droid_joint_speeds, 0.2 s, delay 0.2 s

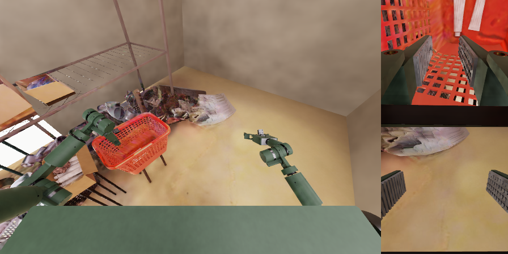R joints 113 -89 73 77 -9 -51 -158, 682 -419 602, 76 -1 -65, -1 -100 0, 85. L joints -117 -71 123 -91 -14 96 15, 607 494 617, 26 18 -95, -67 -68 -31, 31. Torso joints 16. Base. Camera 113 1 1321, 66 1 -75, 0 -100 -1

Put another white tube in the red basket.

[0.00, 0.00, 0.00, 0.00, 0.00, 0.00, 0.00, 0.00, -0.08, 0.24, -0.27, -0.72, -0.33, 0.74, 0.02, 0.63, 0.000, 0.000, 0.000, -0.01]
